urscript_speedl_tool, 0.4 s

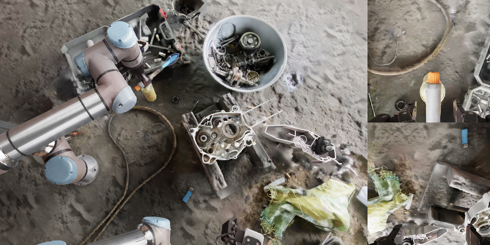R 188 680 -192, 33 88 34, -70 -1 72, 87. L -182 846 372, 0 100 0, -67 0 74, 54. Camera 1097, 0 98 21, 100 0 0

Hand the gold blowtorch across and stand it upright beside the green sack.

speedl(in_tool([0.000, 0.000, 0.000, 0.00, 0.00, 0.00]), a=5) # right
rq_move(0) # right
speedl(in_tool([0.001, -0.001, 0.029, 0.00, 0.00, 0.00]), a=5) # left
rq_move(107) # left
